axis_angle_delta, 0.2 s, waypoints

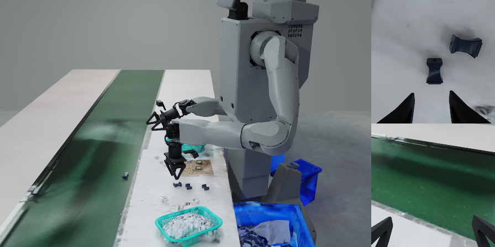R 449 -239 145, 93 3 -36, 3 -100 -1, 89. L 459 169 58, 1 0 -100, -6 100 0, 39. Camera 972 1697 886, -33 -88 -34, -94 35 0

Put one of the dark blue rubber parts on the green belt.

right position: 0.0 0.0 0.0; gripper: 8.9
left position: -0.4 -0.2 -0.4; rotation: -0.09 0.45 -0.89 0.7; gripper: 4.0
